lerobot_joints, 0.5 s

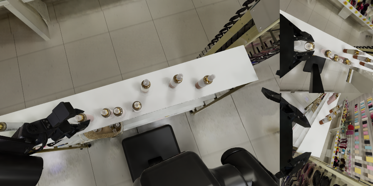R joints 42 -37 -80 -118 -26 43 82, 261 -552 122, 71 39 -58, 47 -88 -2, 103. L joints 57 91 84 -141 58 71 -54, 328 255 115, 14 -38 -91, -94 -34 0, 41. Camera 242 31 794, 17 -5 -98, -29 -96 0
{"right_j1.pos": 41.6, "right_j2.pos": -36.7, "right_j3.pos": -79.5, "right_j4.pos": -118.2, "right_j5.pos": -25.8, "right_j6.pos": 43.2, "right_j7.pos": 82.4, "right_grip.pos": 100, "left_j1.pos": 57.4, "left_j2.pos": 91.1, "left_j3.pos": 84.2, "left_j4.pos": -141.5, "left_j5.pos": 58.1, "left_j6.pos": 71.1, "left_j7.pos": -53.6, "left_grip.pos": 40}

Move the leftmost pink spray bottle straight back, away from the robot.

{"right_j1.pos": 41.6, "right_j2.pos": -36.7, "right_j3.pos": -79.5, "right_j4.pos": -118.2, "right_j5.pos": -25.8, "right_j6.pos": 43.2, "right_j7.pos": 82.4, "right_grip.pos": 100, "left_j1.pos": 62.3, "left_j2.pos": 102.1, "left_j3.pos": 78.9, "left_j4.pos": -122.9, "left_j5.pos": 39.8, "left_j6.pos": 49.4, "left_j7.pos": -69.6, "left_grip.pos": 0}
